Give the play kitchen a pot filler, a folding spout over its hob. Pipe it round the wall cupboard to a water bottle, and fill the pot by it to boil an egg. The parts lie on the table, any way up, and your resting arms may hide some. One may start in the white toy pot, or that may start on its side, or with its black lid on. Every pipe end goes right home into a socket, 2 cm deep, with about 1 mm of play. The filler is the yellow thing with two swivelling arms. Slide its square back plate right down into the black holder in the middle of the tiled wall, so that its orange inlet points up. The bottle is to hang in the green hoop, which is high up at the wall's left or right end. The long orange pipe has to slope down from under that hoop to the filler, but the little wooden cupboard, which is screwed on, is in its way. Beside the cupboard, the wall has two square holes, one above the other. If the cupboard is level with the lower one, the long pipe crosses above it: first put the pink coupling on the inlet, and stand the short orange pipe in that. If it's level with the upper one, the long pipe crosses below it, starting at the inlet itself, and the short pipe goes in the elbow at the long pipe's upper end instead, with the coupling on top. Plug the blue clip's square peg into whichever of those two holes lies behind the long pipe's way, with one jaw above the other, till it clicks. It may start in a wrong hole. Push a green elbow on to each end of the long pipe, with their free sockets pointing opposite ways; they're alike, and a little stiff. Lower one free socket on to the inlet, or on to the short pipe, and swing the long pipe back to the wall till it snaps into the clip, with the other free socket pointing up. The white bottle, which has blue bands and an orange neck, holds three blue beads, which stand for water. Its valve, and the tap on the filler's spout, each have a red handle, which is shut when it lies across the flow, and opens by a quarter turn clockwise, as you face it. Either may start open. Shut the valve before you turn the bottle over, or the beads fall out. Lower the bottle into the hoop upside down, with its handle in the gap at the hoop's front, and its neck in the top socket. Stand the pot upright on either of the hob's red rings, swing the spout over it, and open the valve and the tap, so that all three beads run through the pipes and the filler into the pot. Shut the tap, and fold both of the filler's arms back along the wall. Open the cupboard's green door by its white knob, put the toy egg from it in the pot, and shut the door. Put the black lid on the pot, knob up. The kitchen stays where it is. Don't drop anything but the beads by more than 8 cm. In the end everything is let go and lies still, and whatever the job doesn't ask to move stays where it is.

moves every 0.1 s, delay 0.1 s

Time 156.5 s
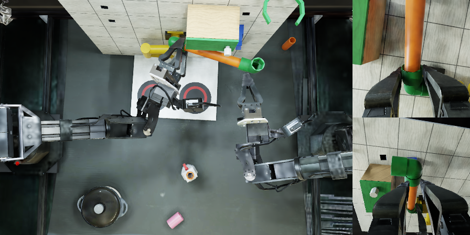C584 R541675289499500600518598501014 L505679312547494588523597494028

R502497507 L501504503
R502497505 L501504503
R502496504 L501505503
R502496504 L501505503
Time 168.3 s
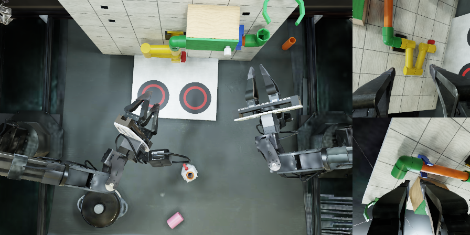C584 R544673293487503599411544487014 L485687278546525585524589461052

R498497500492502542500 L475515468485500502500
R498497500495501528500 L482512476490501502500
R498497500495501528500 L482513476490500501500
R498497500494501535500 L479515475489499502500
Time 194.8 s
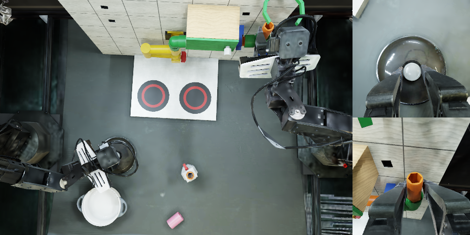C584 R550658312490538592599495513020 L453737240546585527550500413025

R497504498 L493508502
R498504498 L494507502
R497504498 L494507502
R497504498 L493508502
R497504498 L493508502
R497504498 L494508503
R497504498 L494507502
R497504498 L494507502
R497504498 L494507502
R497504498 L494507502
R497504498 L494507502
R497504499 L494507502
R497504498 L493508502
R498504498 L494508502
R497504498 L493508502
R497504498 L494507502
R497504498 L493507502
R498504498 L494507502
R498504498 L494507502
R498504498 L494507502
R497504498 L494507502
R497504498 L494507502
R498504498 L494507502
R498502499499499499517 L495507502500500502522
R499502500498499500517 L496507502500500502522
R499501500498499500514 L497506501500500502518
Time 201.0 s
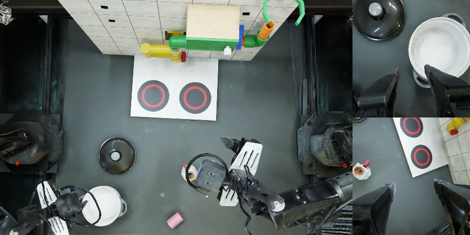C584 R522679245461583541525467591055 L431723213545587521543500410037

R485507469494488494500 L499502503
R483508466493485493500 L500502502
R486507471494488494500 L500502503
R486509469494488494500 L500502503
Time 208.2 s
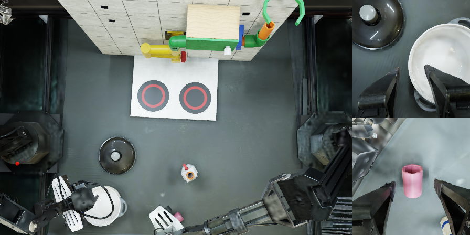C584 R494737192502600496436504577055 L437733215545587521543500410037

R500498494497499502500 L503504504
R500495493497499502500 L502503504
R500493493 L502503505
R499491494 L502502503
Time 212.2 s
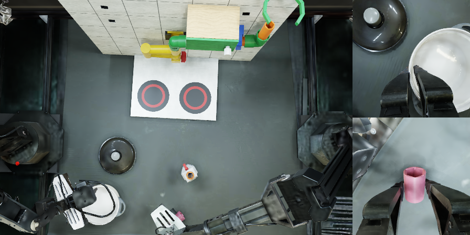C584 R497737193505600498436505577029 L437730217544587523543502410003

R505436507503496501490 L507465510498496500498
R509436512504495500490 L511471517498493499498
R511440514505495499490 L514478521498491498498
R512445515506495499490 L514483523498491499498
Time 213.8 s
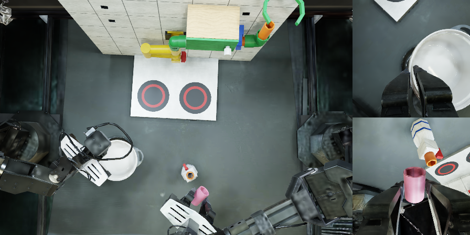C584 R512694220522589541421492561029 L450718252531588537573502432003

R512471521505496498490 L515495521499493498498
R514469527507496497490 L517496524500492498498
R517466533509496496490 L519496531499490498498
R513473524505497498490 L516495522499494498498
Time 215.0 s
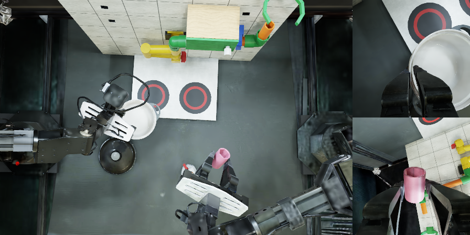C584 R523674246526565571410490543029 L461720280519588544591502458003

R513479527506498497490 L514496523500494497498
R514478531508496496490 L515497525501494498498
R517475537510496495490 L518498530501492498498
R513481527506497497490 L514496522500494497498
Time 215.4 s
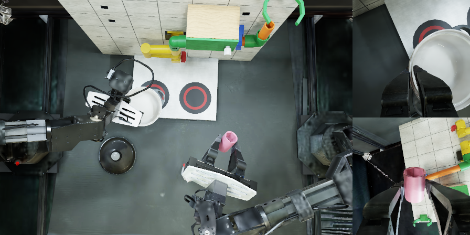C584 R526669255527557578408491538029 L464721287515588545594502465003

R513481527506497497490 L512498517500496497498
R514479531508496496490 L512501515501497497498
R517476538510495495490 L513503517501496497498
R513483528506497497490 L510500513501497497498
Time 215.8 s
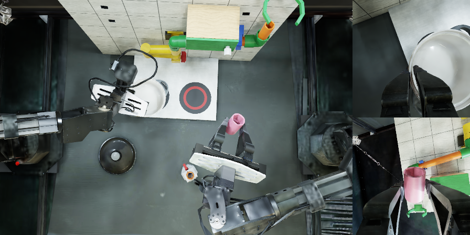C584 R530663266525546585406492532029 L466724292513588546595502470003

R513483528506497497490 L509500509501498497498
R514481531508496496490 L508502506501499497498
R516479538510496495490 L507506505
R512484527507498497490 L506502505
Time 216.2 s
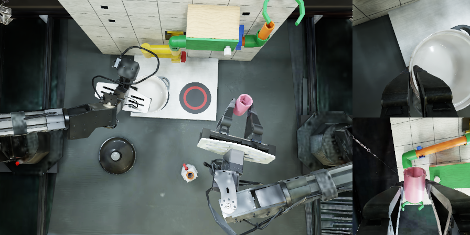C584 R533659274523537590404494527029 L467727293513588546596501471003

R512484528507497497490 L504502504
R513482531508496495490 L502503503
R516479538510495494490 L502504503
R513485528507498496490 L501502503
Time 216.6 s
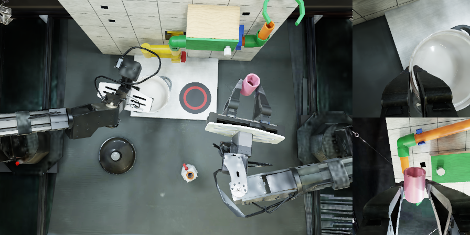C584 R537653286520525595402497521029 L468728294514587547596500471003

R512485527507497496490 L500502502
R513484530508497495490 L499503502
R515480537510496495490 L498503502
R513485527507498496490 L498503501
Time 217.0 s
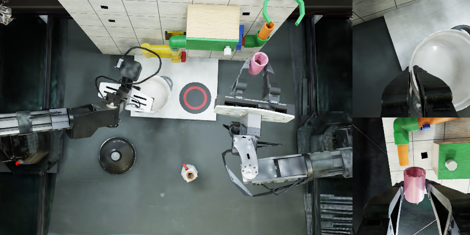C584 R539649294517515597401500517029 L469728294515587547596499471003

R512487525507497496490 L498502501
R511487525507497495490 L498502501
R512486527507497496490 L498502501
R511488524506498496490 L499502502
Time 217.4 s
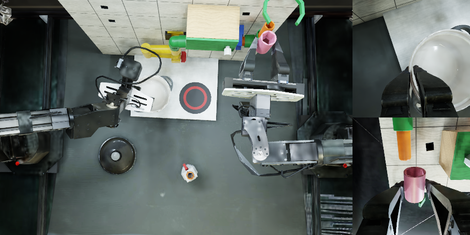C584 R542645303513507599401503513029 L469728294515587547596499471003

R509492519505498497490 L498501502
R507494515504499497490 L497502501
R507495513504499497490 L497503501
R506497511503499497490 L498502501
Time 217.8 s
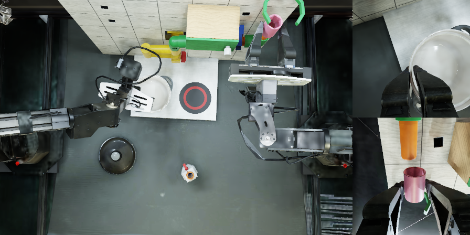C584 R544644308511501599401505511029 L469728294515587547596499471003

R506497510502500498490 L498502501
R505500507 L498502501
R505503505501500499490 L498502501
R505503504 L497503501
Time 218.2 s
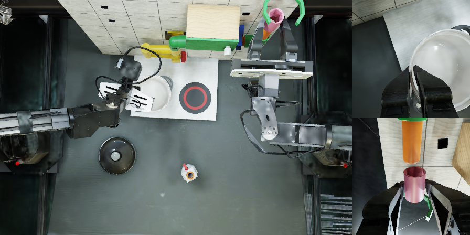C584 R545645311510499599401507510029 L469729294515587547596499471003

R503502503 L498502501
R504501502 L498502501
R503500501 L498502501
R504500501 L498502501
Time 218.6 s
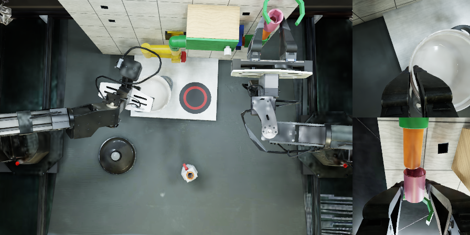C584 R545646311509499600401507509029 L469729294515587547596499471003

R503499502 L497502501
R502499502 L497502500
R503498502 L498501501
R503498502 L498502501
R504498501 L498502501
R504498501 L498502501
R503498502 L498502501
R503498502 L498502501
R504498501 L498502501
R504498501 L498502501
R503499501 L497502501
R503498502 L498502501
R503498502 L498502501
R502498501 L498502501
R503498501 L498502501
R502498501 L498502501
R502499501 L498502501
R502498501 L498502501
R503498501 L498502501
R502498501 L497502501
R502499501 L497502501
R502498501 L498502501
R502498501 L498502501
R503499501 L498502501
R503499501 L498502501
R503500501 L498502501
R504501501 L498502501
R504502501 L498501501
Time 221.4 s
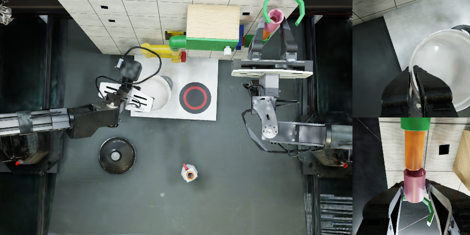C584 R545646311510499600401507510029 L469729294515587547596499471003

R504502502 L497502501
R503502502 L498502501
R503502501 L498502501
R503503501 L498502501
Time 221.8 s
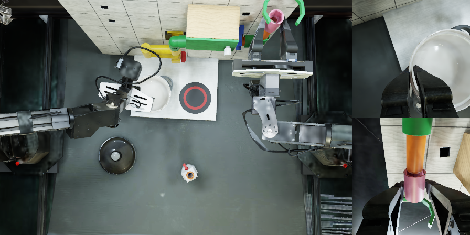C584 R546647311510499600401507510029 L469729294515587547596499471003

R502503501 L498502501
R501505501 L498502501
R501506501 L498501501
R501509501 L498502501
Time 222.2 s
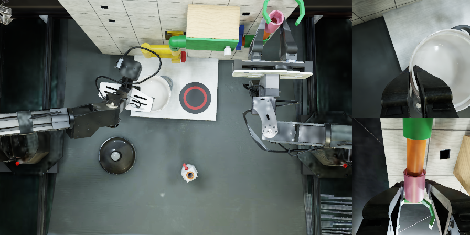C584 R546648311510499600401506510029 L469729294515587547596499471003

R501510501 L498502501
R500507500 L498502501
R500506500 L498501501
R500506500 L498502501
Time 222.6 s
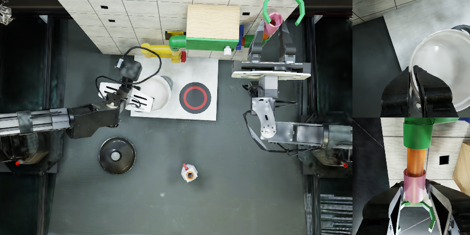C584 R546650311510499600401506510029 L469729294515587547596499471003

R501507501 L498502501
R500507501 L498501501
R500508500 L498502501
R500508500 L497502501
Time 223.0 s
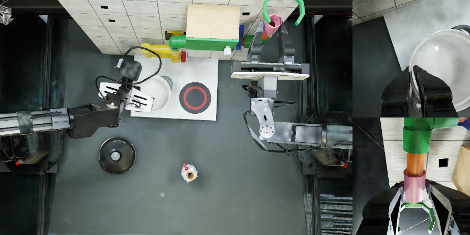C584 R546652311510498600401505510029 L469729294515587547596499471003

R501508500 L498502501
R501508500 L498502501
R500507500 L498501501
R500506501 L498501501
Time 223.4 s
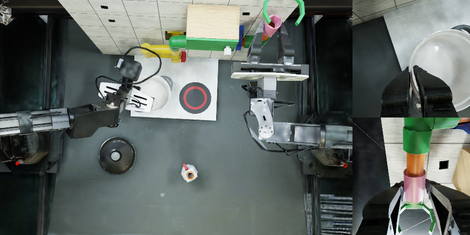C584 R547652311510498599401505510029 L469729294515587547596499471003

R500505501 L498502501
R499506500 L498502501
R500506501 L498502501
R499506500 L498502501
R500506501 L498502501
R500506500 L498502501
R500505500 L498502501
R500505501 L498501501
R500506500 L498501501
R500505500 L498502502
R500506501 L498502501
R499506500 L498501501
R499506500 L498502501
R500505501 L497501501
R500506501 L498502501
R500506501 L498502501
R500506500 L498502501
R500506500 L498501501
R500500500500500500490 L498501501
L498501501
L498501501
hold
R501502500 L498501501
L498501501
R500501499498500500490 L498502501
R500501499497500501490 L498502501
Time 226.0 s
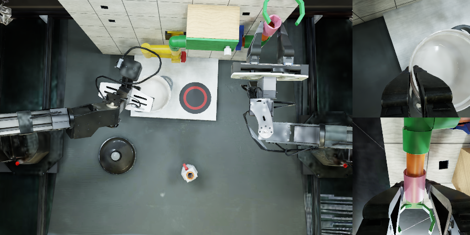C584 R547653311510498599401505510029 L469729294515587547596499471003

R499501498496500501490 L498502501
R499500499495500501490 L498501501
R499499498496500502490 L498501501
R499499498497500502490 L498502501
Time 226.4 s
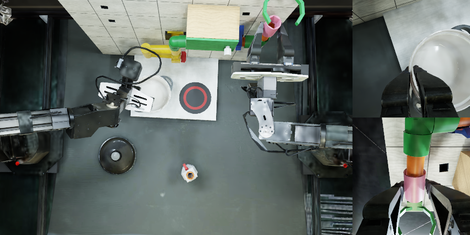C584 R547653311511502599401505511029 L469729294515587547596499471003

R499500499 L498501501
R498500499 L498502501
R498499498 L498501501
R498500499 L498501501
R498500499 L498501501
R498500498 L498501501
R498499499 L498502501
R497500498 L498502501
R498500498 L498502501
R498500498 L498501501
R497500498
R498500498 L498502501
R498500498 L498501501
R497500498 L498501501
R498500498 L498502501
R498500499 L497502501
R498500498 L498502501
R498499499 L498501501
R498500499 L498501501
R498500498 L498502501
R498500498 L498501501
R498500498 L497502501
R498500498 L498501501
R498500498 L498501501
R498500498 L498501501
R498500498 L498502501
R498500498 L498502501
R498500499 L498501501
R498499499500499500518 L498502501499500500524
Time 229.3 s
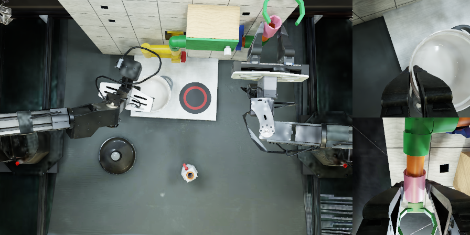C584 R547654311511503599401504511029 L469729294515587547596499471003

R498499499500500499518 L498503501499500500524
R498498499500500499515 L498502502500500500517
R500495500 L498502502
R500493497 L498502502500501500500
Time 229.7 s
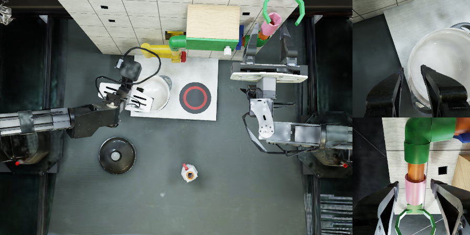C584 R547655311511505599401505510045 L468730294514587547596500471025

R500493494 L499502502
R499493486 L499501502
R498492479 L499499502
R495495472500498501500 L498494500
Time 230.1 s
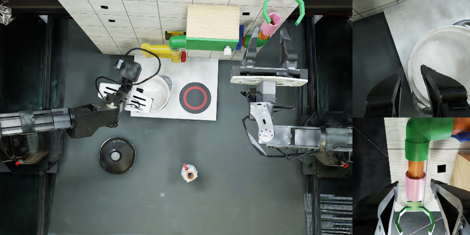C584 R546655306511505599401505510045 L467731294514588546595500470025

R494496469499496502500 L498488497
R490500472497491503500 L498480492500501499500
R488503476496487505500 L500471487501503498500
R486506480495483506500 L503472484501508496505
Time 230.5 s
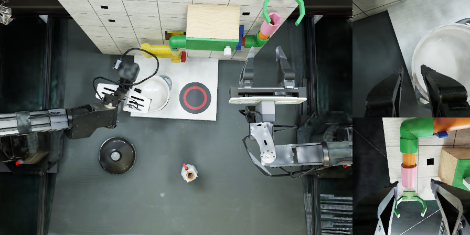C584 R543655297501509600400503501045 L466728292513588546595501470025

R485510482494481506500 L506473484502511494505
R484511482492480507500 L510479485503515491500
R484511481491480507500 L513484486504519490500
R485510481491481507500 L515487486504521490500
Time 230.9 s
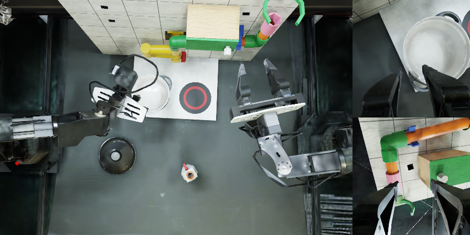C584 R537659289477518596403494478045 L468722286526585545590496456030

R484511481491481507500 L515488487505522490500
R485511481490482508500 L516489486505522490500
R485510481490482508500 L516489486505523490500
R486509481489482509500 L516490486504523490500
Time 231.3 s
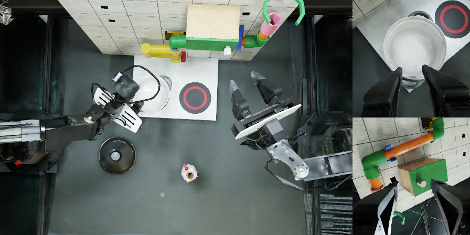C584 R532663282455527585411480459045 L473720282545579540575491434030

R486508481488483509500 L515490486504523490500
R487509482487484509500 L514490487504522490500
R488509484487485509500 L514490488504522490500
R489508486486486509500 L514491488504522490500
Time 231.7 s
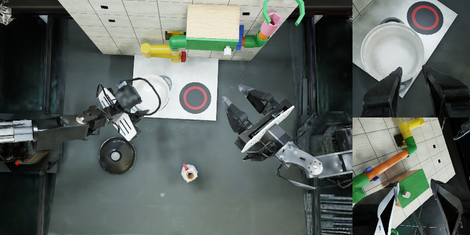C584 R528666274435533568424463446045 L478718276562573529553488416030

R489508488485487509500 L513492488504522490500
R490508490485488509523 L513493488504522491500
R490509490484489509523 L513494488503522491500
R490510492483489509514 L512496488502522492500
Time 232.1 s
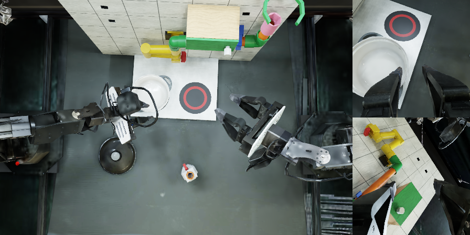C584 R524668269422537550438445444066 L482717271575565513528488405030

R490512492482490508500 L512498487502522492500
R490512493481490508500 L512499487501523492500
R491512493481491507500 L512499487500523492500
R491513494481491507500 L512498487499522492500
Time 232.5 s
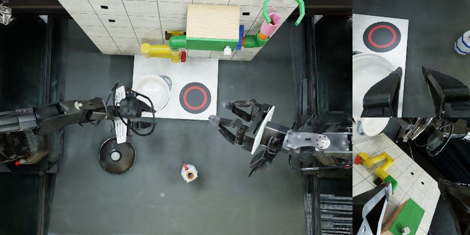C584 R521671266412537529453424454068 L485719265580558490497487401030

R491515495480491506500 L514496486499522491500
R491517495481491505500 L516495486499522491500
R492516495480492505500 L516494487498521490500
R491514495477494507500 L515493486497521490500
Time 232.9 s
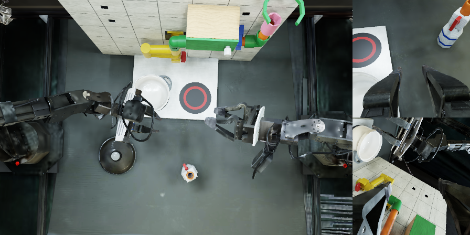C584 R518675264408537512461415464068 L488720260579553470473487405030

R492513495475494507500 L515492486497522490500
R493513496477494506500 L514491486497521489500
R494512496477494505500 L513491486496521489500
R494511495477494505500 L513490486496521489500
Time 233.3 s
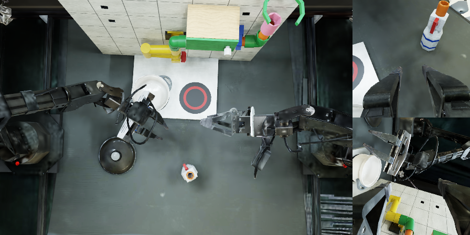C584 R515679262405530492471405488068 L491720253571543444444486418030

R495512495477494505500 L512490486496521489500
R496511494477493505500 L512489485496521488500
R496510495476494504500 L511489485496521488500
R496509495476494504500 L511489485497519488500
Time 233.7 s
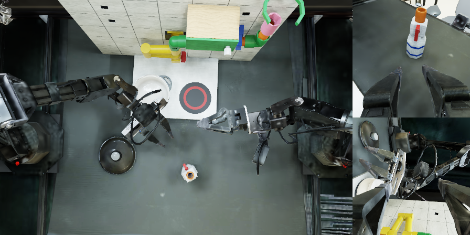C584 R514682260405523478475403508068 L493720248560534428426488433030

R497510493477493504500 L511489485497517489500
R497509493477493504500 L512490485498512490500
R497508494477494504500 L513489486499509491500
R498507493477493504500 L514490489500505493500
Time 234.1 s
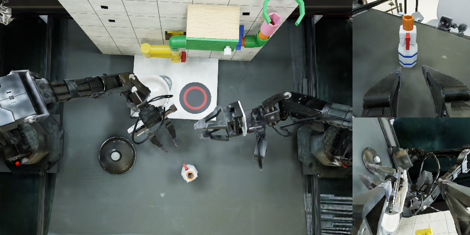C584 R512686256408510463477408533068 L496720242550528418416494447030

R498506494477493504500 L514490491501502494500
R498504494478494504500 L512490495501500495500
R497502496481495504500 L510489497500500495500
R497499497485495504500 L509489499500499495500
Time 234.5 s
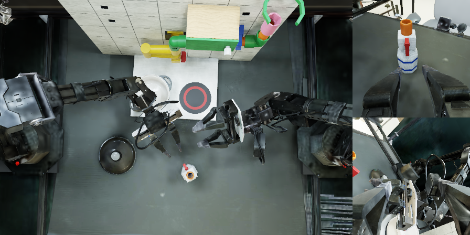C584 R512689254411498455476417550068 L498721240548528417414495448030

R497499497486496504500 L508489501500499496500
R497498497487496504500 L506489501500500496500
R498499495489496503500 L506489501499500496500
R499498496491496502500 L505489501499499496500
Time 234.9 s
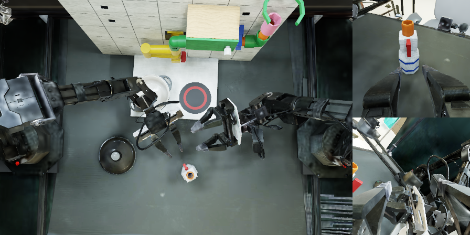C584 R511691253413489451476424560068 L498721240549528417415496448030

R499497497492497502500 L505488500499499496500
R499497499495499502500 L505489500500500496500
R499497499497499501500 L505489500500500496500
R499496500 L505489500500500496500
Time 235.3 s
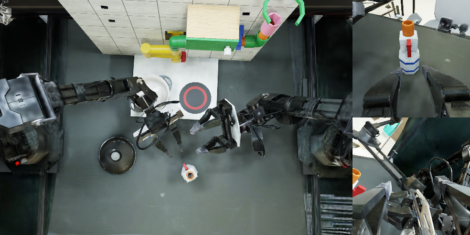C584 R511691252415485450475427564068 L498721240549528417415496448030

R500496501 L505489501500499496500
R500497501 L505489500499500496500
R500497501 L505489500500500496500
R500497501 L505489500499500497500
R500497501 L505489501500499496500
R500497501 L505489501500499496500
R500497501 L505489501500499496500
R500497501 L505488499499500496500
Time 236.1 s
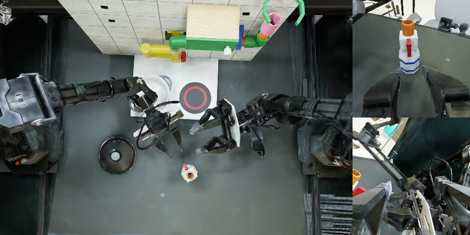C584 R511691252415485450475428564068 L498721240549528417415496448030

L505488500499500497500
R500497501 L504489500499500497500
R500498501 L504489500500500496500
L505488500499499496500
L505488500499500496500
L504489501499499497500
L505489501500499497500
L504490500500500497500
L504489500499500497500
L504488499499500496500
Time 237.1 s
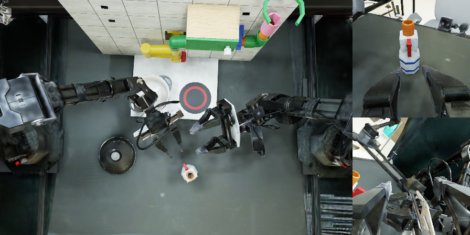C584 R511690252415484450475428565068 L498721240549527417414496448030

L505489500499500496500
L505488500499500497500
L505488500499500497500
L505489500500499497500
L505489501500499496500
L506488499499499496500
L507488496499500496500
L509488492498501496500
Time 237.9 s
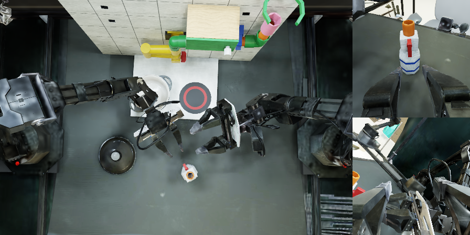C584 R511690252415484450475428565068 L499721240549527417415496448030

L512487488498501495500
L514487486497501495500
L515487487497501495500
L513487490498500495500
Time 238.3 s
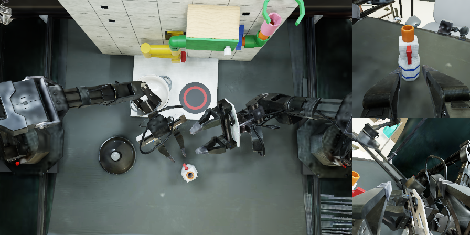C584 R511690252415484450475428565068 L501720235548525416414496450030

L512487491498500495500
L512486493498500495500
L511487493498500495500
L509487496499500495500
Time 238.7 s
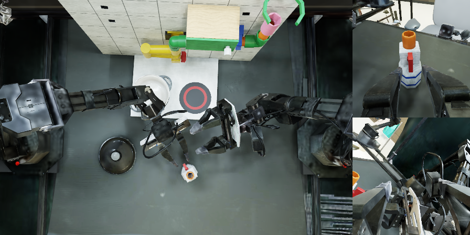C584 R511690252415484450475428565068 L503720233548523415413496450030

L509487495499500496500
L509487495499500496500
L509487496498500496500
L508487497498500496500
